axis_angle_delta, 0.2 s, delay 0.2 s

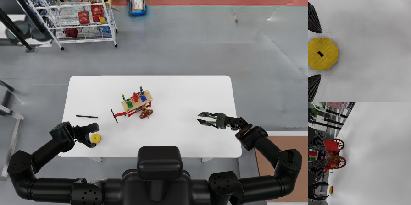R 412 -253 152, 29 82 -49, -96 25 -15, 17. L 308 405 16, 8 -24 -97, -96 -29 0, 76. Camera 29 1 1346, 37 1 -93, 1 -100 -1

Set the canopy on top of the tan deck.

right position: 0.0 0.0 0.0
left position: 0.0 -0.2 -0.9; rotation: 0.33 0.58 -0.75 0.2; gripper: 7.2
